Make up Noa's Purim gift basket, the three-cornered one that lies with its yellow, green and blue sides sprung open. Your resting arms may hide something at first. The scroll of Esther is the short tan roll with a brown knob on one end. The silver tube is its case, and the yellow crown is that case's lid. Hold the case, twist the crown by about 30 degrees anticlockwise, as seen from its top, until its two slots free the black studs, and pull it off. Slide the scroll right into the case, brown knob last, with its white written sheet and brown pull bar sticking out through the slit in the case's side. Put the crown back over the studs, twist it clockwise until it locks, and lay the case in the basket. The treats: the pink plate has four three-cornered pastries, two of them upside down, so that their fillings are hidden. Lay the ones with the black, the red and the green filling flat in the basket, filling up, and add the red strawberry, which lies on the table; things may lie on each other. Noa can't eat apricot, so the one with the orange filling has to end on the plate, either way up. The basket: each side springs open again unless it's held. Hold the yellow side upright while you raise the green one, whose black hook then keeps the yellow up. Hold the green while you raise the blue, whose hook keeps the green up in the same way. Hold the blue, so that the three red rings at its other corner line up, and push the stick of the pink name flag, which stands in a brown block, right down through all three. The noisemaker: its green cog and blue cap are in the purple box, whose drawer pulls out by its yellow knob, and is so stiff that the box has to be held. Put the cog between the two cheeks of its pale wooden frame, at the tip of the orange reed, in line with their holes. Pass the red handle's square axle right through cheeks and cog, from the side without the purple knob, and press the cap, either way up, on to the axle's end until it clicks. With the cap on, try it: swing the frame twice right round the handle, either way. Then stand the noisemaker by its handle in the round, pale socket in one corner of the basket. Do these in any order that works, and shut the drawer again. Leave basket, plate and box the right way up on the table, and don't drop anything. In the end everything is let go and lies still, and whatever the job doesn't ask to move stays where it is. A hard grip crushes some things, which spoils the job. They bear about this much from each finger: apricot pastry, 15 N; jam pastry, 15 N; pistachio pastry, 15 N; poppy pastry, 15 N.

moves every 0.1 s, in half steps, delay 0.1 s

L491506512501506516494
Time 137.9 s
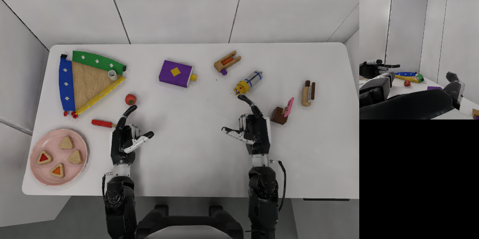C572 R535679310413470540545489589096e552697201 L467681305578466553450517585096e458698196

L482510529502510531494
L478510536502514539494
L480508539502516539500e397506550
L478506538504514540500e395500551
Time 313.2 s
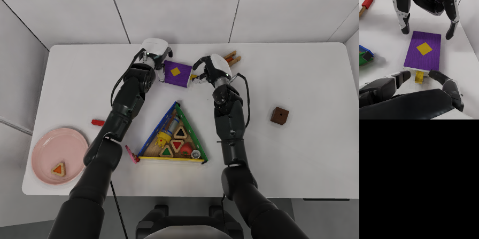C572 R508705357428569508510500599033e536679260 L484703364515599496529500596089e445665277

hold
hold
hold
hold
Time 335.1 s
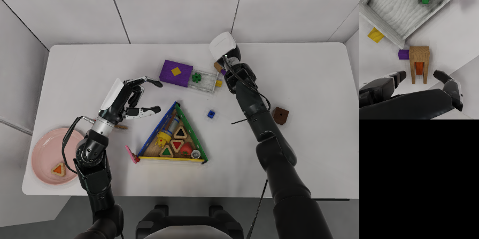C572 R538707373534592521445501584051e559665276 L481659315594534505510457590050e442696235

L472518519482500490505e511496515
L474516517485500493500e515496517
L481506514488500491500
L488504508489502492500
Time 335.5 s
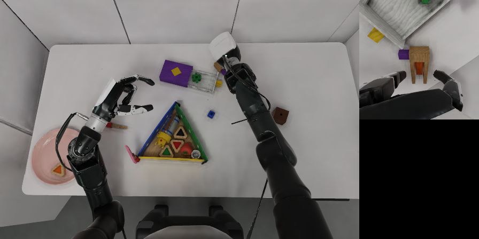C572 R538707373534592521445501584051e559665276 L475662318596529502508467594052e443695236

L495502503493502494500
hold
hold
hold
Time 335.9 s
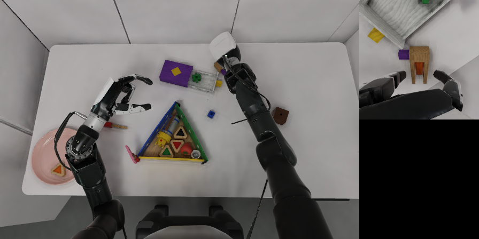C572 R538707373534592521445501584051e559665276 L474663318597526500508470595052e443695237

hold
hold
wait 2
R500512500
R500522498498500498500
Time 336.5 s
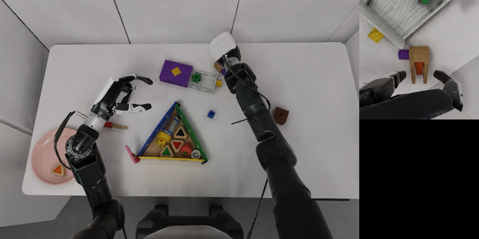C572 R538707373534592522445500584051e559665276 L474662318597526500508471595052e443695237

R501526496
R498524498
R496518499
R496518499
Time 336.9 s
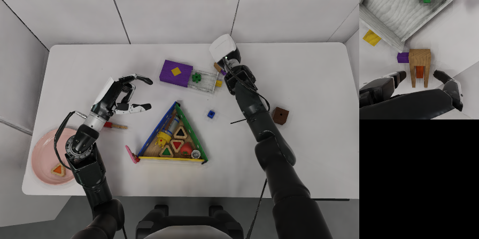C572 R539710373534592521446501584051e558665276 L474662319597526500508471595052e443695237

R496518499
R496518499502498498500
R496514499
R496510497500500500460
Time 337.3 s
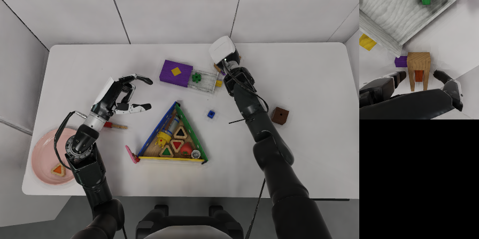C572 R538712373534591523445500584052e557665276 L474662319597526500508471595053e443695237

R496506497498500500460
R496504499498500500469
R498504498498500500469
R496504497498500500469
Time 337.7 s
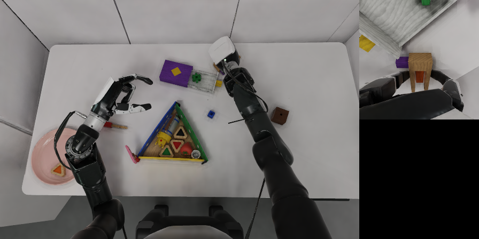C572 R538713373535591522445500584036e557665276 L474662318597526500508471595053e443695238

R498504498
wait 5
R497466504504498503490 L518498532500496500500
R495430505507498506490 L535498565502492500500
R497432495501500513490 L544494573502494498500
R503446486494502519490 L546490563502496498500
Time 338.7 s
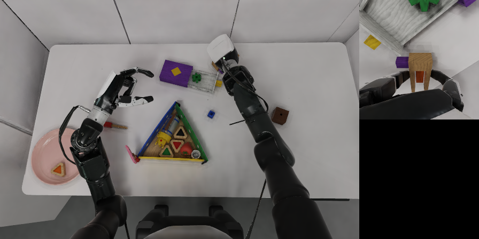C572 R536707373532592523445499583036e558666276 L476663326596526504503472596053e445693241

R498464479490500529490 L533492556504494501500e547480539
R494470478493500535490 L529492547504496501500e546482532
R494468480495502536490 L519490526
R492468480495502536490e531506488 L510492510
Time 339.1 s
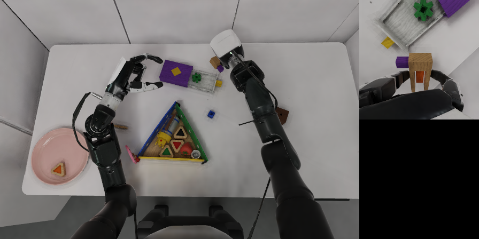C572 R534700369512598516446493584036e563667274 L482663336596527507501471596053e452690248

R490468479494500538490e531506488 L502496502
R498470481495502532490
R492472480495502536490
R488470479494500538490 Le518498500
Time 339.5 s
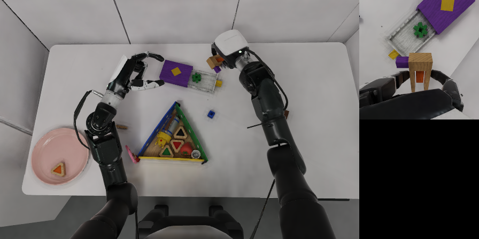C572 R530695364486598511449483584036e566669271 L482662337596526507501471596053e453690249

R488470479494500538490 Le518498500
R488470479495500536490e517510485 L502496498
R490472479493502535490e517510485 L502500498
R494476480493504533490
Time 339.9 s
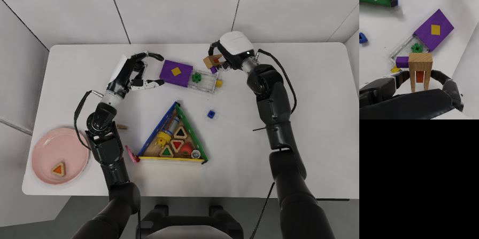C572 R525689360459591506454474585036e567672269 L482662337596526508500470595053e455689249

R494476478493502535490
R492474478492502537490
R488472479492502537490
R486472479492502537490
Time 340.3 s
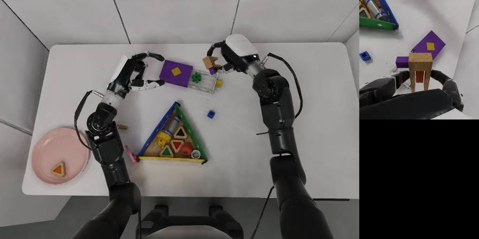C572 R523684356438579501462469587036e567675265 L483662337596526508500470595053e455689249

R486472479494502538490
R487474477494500538490e496518479 Le512498501
R487474477492500537490e494518478 Le512498501
R488478479493502535490 L500496502
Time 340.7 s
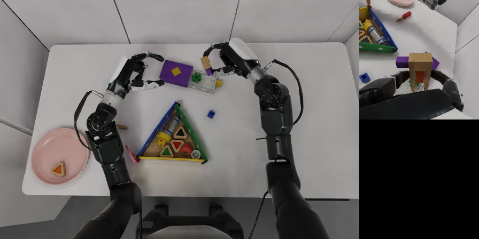C572 R519679351420559497471465589036e565679262 L482663337596527508500470595053e456689249

R486474479492502537490
R485474476492502537490
R487474477494502538490
R485474476494500538490
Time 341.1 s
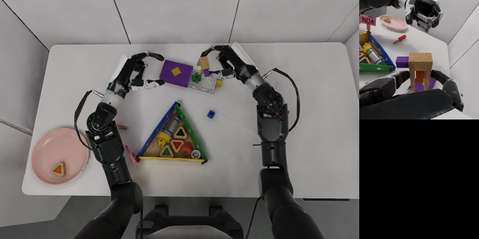C572 R515674347407537495481464591036e561682258 L483662337596526508500470595053e456689249

R487474477492500537490
R487474477492500537490
R487474477492500537490
R486476479493502535490
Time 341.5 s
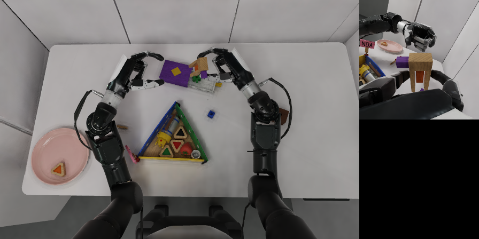C572 R512668343401511493490465593036e554686253 L482662337596526508500470595053e456689250

R488476481493502531490
R489476483495502532490
R488480487497502526490
R484484488496502520490e486508481
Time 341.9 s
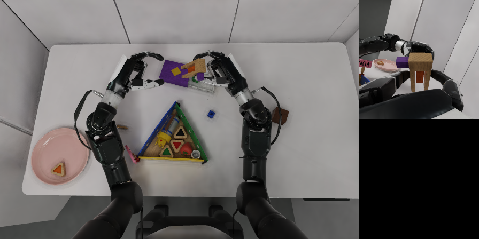C572 R508664339401489493497468595036e547688249 L482662337596526508500470595053e456689250

R480482490497502514490e493506484
R472486486500500508490
R474486488500498508490
R479486492500498508490
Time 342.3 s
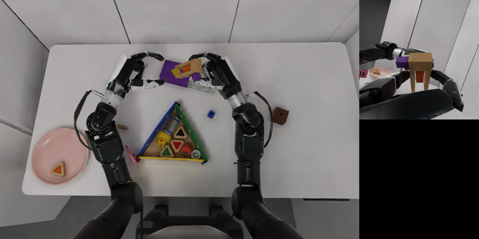C572 R504662337402480494501470595036e544689246 L482662337596526508500470595053e456689250

R491490496
R498494500e511502498
R502496500e515502499
hold
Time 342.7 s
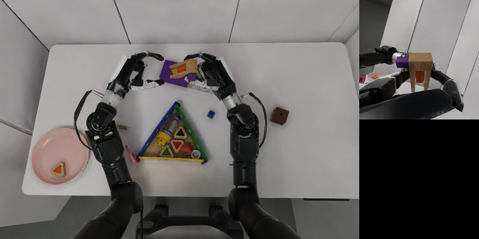C572 R501660336403476494501470595036e542689246 L482662337596526508500470595053e456689250

R506498499
R506498501
R504498501
hold
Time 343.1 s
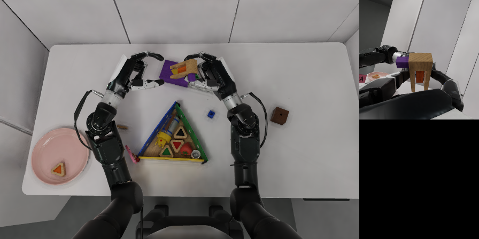C572 R502660336403476494501470595036e543689246 L482662337596526508500470595053e457689249

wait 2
L520508500
L536512502
L543514499
L535512497
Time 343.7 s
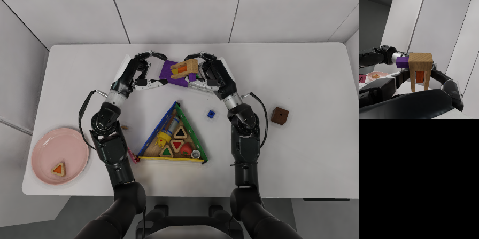C572 R502660336403477494501470595036e543689246 L486663338596526509500470595053e459689249

L525512499
L520510502498498502500
L518508502
L518506500
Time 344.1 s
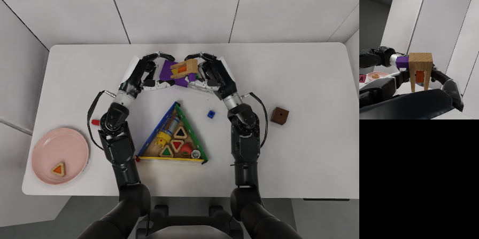C572 R502660336403477494501470595036e543689246 L491665338596527509500470595053e462689248

L516506501e495504495
L516508501e491504494
L515510499
L504510501498500500460
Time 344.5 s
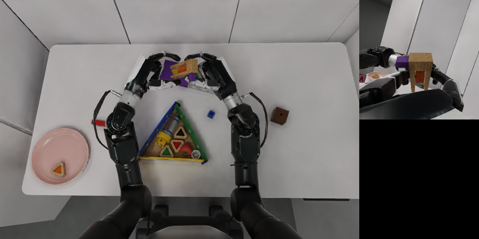C572 R502660336403477494501470595036e543689246 L495665338596527509500469595053e463689248

L500506500498498500460
L498504500498498500468
L498504500500498500469
L496504499500500500469
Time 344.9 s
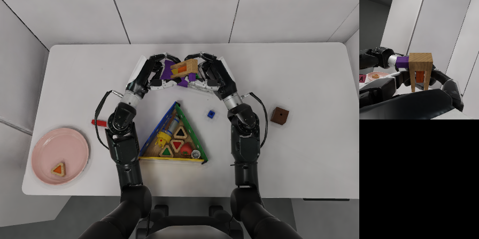C572 R502660336403477494501470595036e543689246 L495665338596527508500470595036e463689247

L496506501
L498504500
L498504500
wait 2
R500498500500500500528
R500498500500500500528
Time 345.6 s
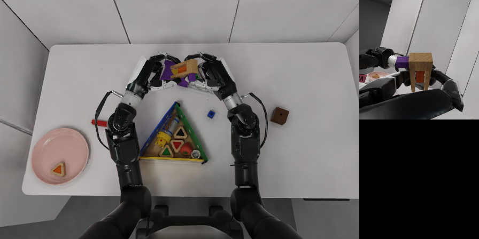C572 R502661336403477494501470595037e543689246 L495666338596527509500470595036e463689247

R500498498500500500517
R500500500500500500506
L500494500
L500494500
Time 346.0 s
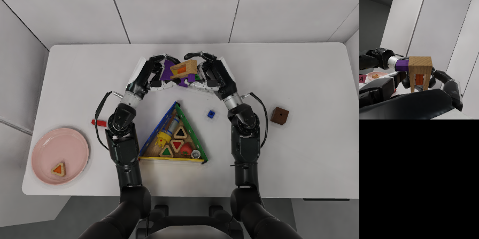C572 R502660336403477494501470595052e544689246 L495666338596527509500471596037e462689247

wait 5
R539512510502500498500
R577524520
R569522523512506484500
R537512516518510473500
R503492505525508470500
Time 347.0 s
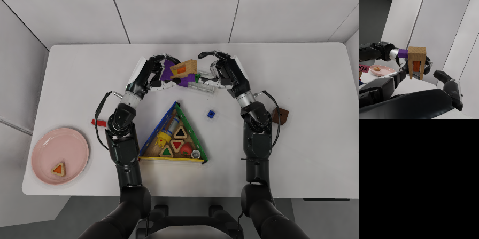C572 R513664339402483495501465594052e551688248 L495666338596527509500470596037e462689247

R492484498527506471500
R494482499527504471500
R500484500527506471500
R500486502527508471500 Le488502499
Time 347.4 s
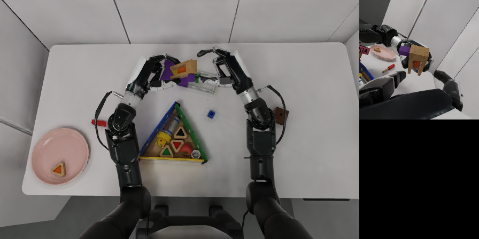C572 R512662339400504498496450586052e554688250 L495666338596527509500470596037e462689247

R496486499527506471500 Le488502499
R496486499526506473500e533492509
R498486500526506473500e537492508
R496490499525506468500
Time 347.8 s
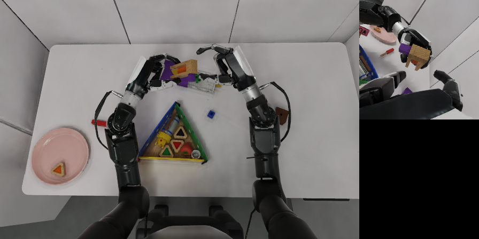C572 R512660340403523506490437577052e558686251 L495666338596527508500470595037e461689247

R494488499525506468500
R495484497527504471495
R496484497527504471495e541486509
R496486499527506471500e549484510
